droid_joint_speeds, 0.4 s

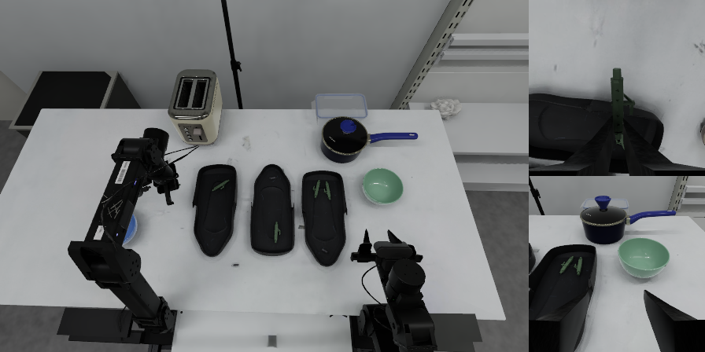R joints 4 16 28 -34 5 1, 224 -307 147, 91 -2 -42, -2 -100 0, 59. L joints -1 107 102 -78 0 -109, 377 285 135, 10 -1 -99, 95 29 10, 9. Camera 22 -22 914, 44 3 -90, 1 -100 -3

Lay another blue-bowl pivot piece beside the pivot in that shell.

[0.00, 0.00, 0.00, 0.00, 0.00, 0.00, 0.31, -0.44, 0.34, 0.27, 0.44, 0.01, -0.61, 1.00]
